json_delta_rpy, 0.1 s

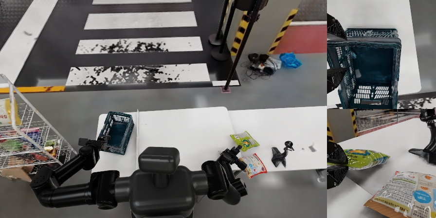R 371 -639 69, 49 -68 -55, -32 44 -84, 2. L 423 361 235, 46 -10 -88, 85 -23 47, 50. Camera -190 -1 1524, 56 -4 -83, -8 -100 -1

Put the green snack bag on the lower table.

{"right": {"position": {"x": 0.1, "y": 0.1, "z": -0.4}, "grip": 0.00}}
